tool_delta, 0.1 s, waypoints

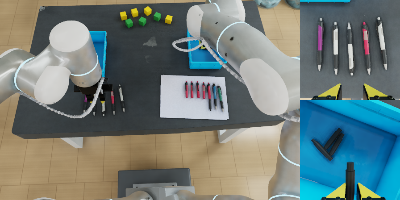R 255 875 637, 0 100 -1, 33 -1 -94, 9. L -192 829 340, 0 100 0, 100 0 3, 23. Camera 967, 1 92 38, 100 -1 0

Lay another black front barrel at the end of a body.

R487532486498500489491 L500500500500500500499
